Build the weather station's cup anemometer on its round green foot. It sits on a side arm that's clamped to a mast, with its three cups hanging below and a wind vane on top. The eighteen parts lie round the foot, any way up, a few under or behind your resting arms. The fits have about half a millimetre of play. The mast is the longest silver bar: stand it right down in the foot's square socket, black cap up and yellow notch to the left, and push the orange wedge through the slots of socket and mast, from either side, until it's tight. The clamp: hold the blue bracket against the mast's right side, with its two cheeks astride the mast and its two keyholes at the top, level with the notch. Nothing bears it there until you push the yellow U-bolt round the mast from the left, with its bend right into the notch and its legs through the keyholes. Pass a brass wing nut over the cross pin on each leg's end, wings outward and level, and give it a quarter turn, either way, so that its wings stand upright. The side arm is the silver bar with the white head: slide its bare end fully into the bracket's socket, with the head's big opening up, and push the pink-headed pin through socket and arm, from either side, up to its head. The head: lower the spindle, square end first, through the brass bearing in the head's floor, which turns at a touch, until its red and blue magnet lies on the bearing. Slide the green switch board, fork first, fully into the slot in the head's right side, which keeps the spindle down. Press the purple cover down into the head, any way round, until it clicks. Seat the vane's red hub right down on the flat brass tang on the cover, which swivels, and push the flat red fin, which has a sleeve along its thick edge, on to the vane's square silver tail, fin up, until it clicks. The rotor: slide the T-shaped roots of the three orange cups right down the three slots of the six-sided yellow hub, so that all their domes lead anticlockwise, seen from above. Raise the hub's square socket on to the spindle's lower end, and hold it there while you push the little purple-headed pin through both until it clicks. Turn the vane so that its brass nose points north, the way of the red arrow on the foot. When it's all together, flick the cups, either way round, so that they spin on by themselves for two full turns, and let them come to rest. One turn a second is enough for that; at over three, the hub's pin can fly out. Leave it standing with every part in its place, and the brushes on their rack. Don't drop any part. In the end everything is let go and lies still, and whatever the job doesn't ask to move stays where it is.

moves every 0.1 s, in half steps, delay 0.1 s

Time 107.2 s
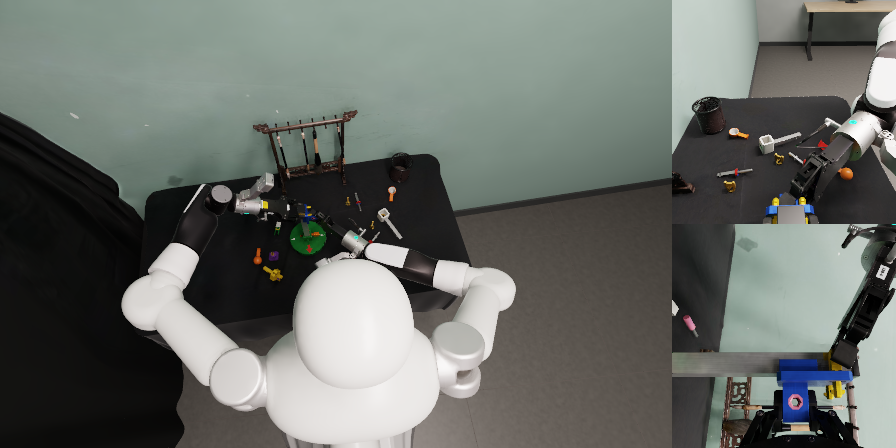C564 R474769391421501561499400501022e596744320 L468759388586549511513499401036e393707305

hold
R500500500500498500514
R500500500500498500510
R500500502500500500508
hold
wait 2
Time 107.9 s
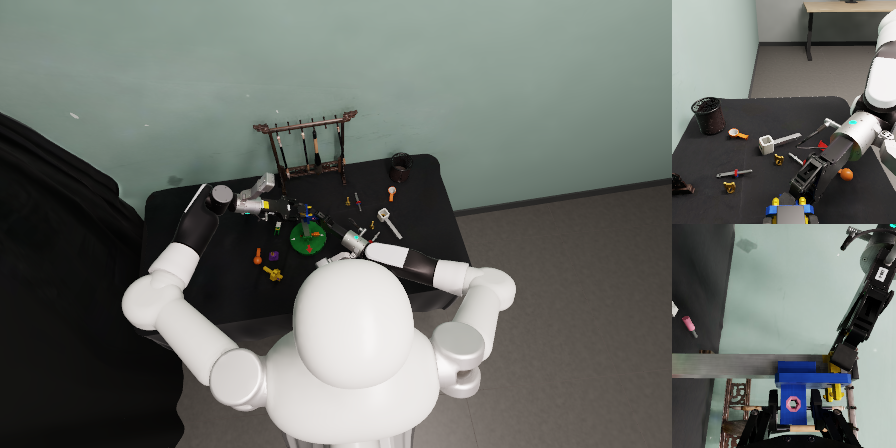C564 R474769391421501561499400501031e597743319 L468759388586549511513499401036e393707305

R513502491
R525500480
R544506473497500492500
R556512470495500486500
R563524490490500469500
R564538508483498453500
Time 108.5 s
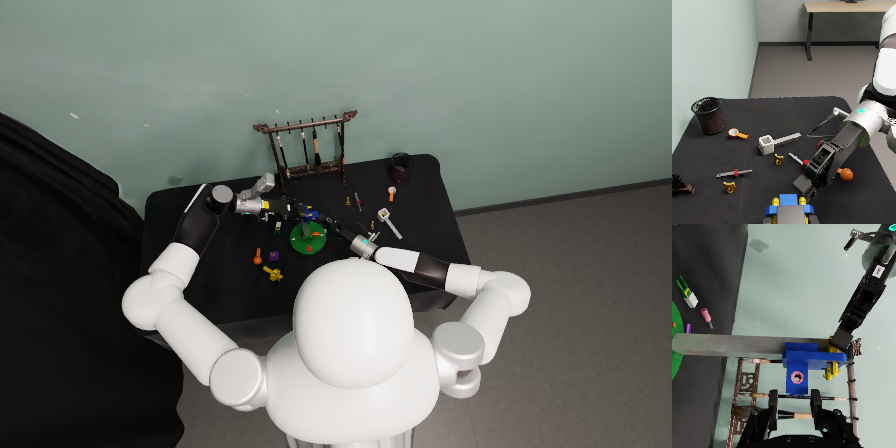C564 R483772386421510560491401505031e604739316 L468759388586549511513499401036e393707305

R563532518484498447500
R563530520484498447500
R561530520482498447500
R563530522484498447500
R562530524483496449482
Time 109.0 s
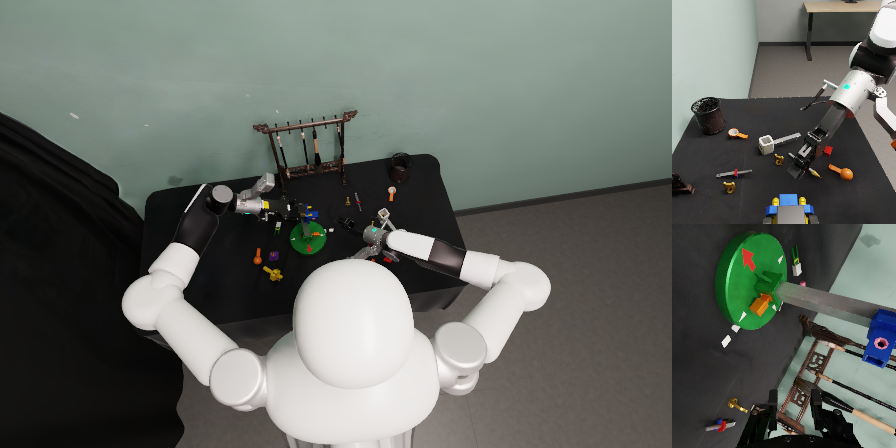C564 R499783389436557553445419521031e609726319 L468759388586549511513499401036e393707305

R559532522483496449482
R559532524484498447488
R557534520482498447500
R555534522482498447500e443486542
R555536522482496447500e433488542
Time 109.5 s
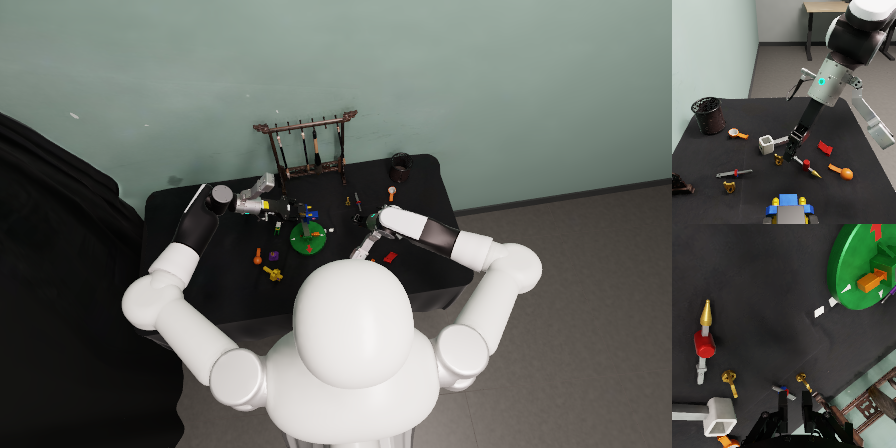C564 R516794393472588538414460530013e601718328 L468759388586549511513499401036e393707305

R549534517483496453500
R549532517485498455500
R533524512490500467500
R517514509493500480500e459478519
R508506503497498492500e479478511
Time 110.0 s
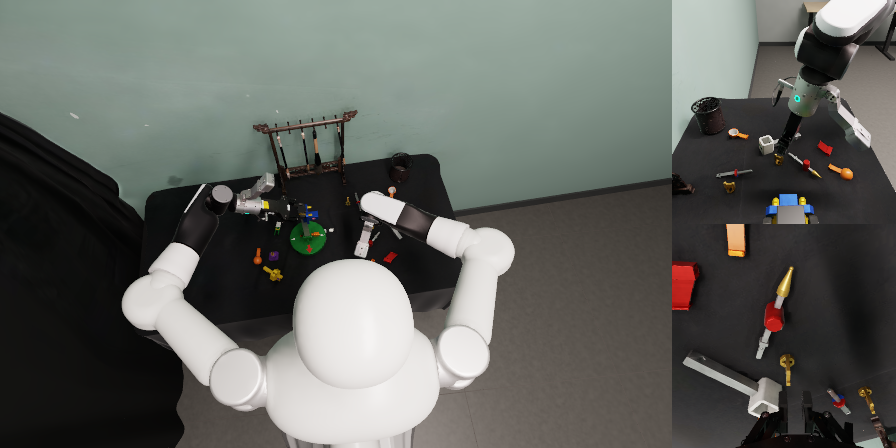C564 R527802396506597525405498532013e586716336 L468759388586549511513499401036e393707305

R504496506
hold
hold
hold
R504522506
R505538510
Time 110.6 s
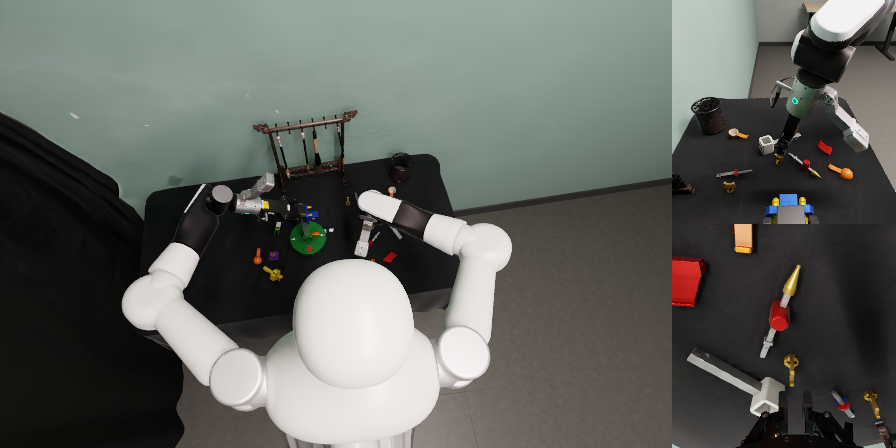C564 R528802397508597525405500531013e584714337 L468759388586549511513499401036e393707305

R506538506
R502532504
R502528506e486496505
R502526504e486492505
R503514508
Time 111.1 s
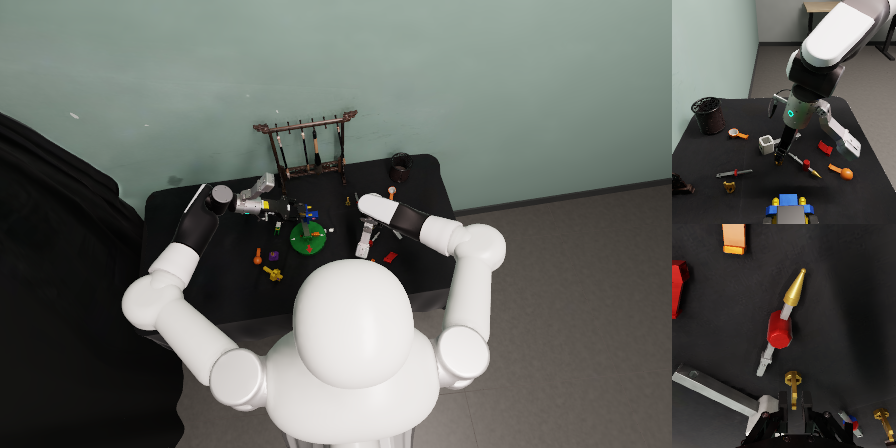C564 R529811399508597524405500531013e581716337 L468759388586549511513499401036e393707305

R502514506
R502516504
R500516502
R500516502
R500514502
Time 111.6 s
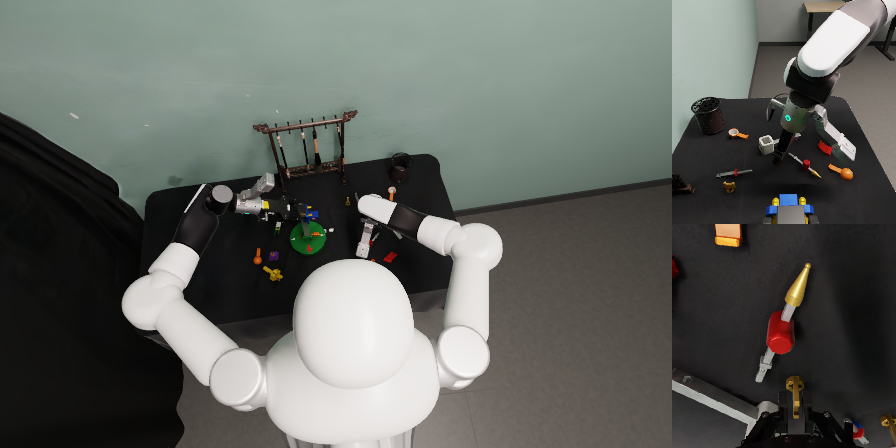C564 R530814400508597525405500531013e580717338 L468759388586549511513499401036e393707305

R500508500500502500486e492494503
R498502500500500500486e494492504
R500498504502500498494
hold
hold
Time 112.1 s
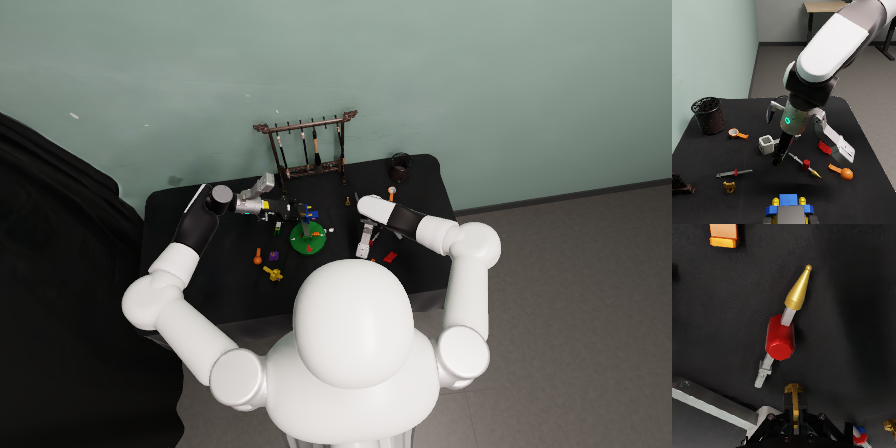C564 R530815401509596525405500531004e579716338 L468759388586549511513499401036e393707305

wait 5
R500476498
R498454496
R490428495501498508496
R483414491501496514496
R469408490504492532496
